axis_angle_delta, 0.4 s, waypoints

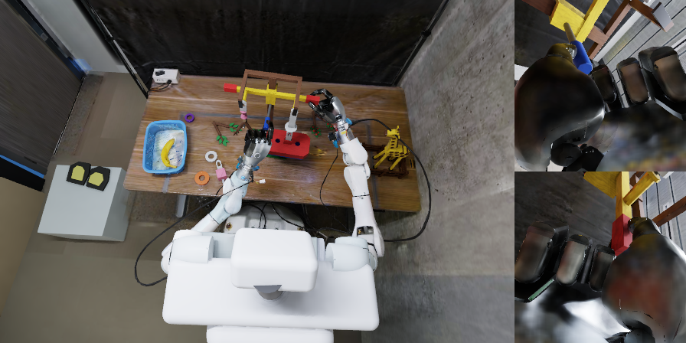R 581 -138 422, 11 96 26, -99 12 -1, 20, tips -26 -146 237, -25 -175 239, -7 -144 142, 13 -145 137, 32 -150 128. L 489 25 382, 99 -11 0, -2 -17 98, 17, tips -30 155 229, -32 182 231, -12 152 144, 5 158 133, 24 163 123. Camera -47 28 1254, 36 2 -93, 6 -100 0

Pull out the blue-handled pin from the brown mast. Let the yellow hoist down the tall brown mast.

right position: 0.1 0.1 -5.5; rotation: 0.31 0.95 0.08 0.3; gripper: 0.0; thumb: 0.0 0.0 0.0; index: 0.0 0.0 0.0
left position: 0.0 0.1 0.2; rotation: -0.48 -0.48 0.74 0.3; gripper: 0.0; thumb: 0.0 0.0 0.0; index: 0.0 0.0 0.0
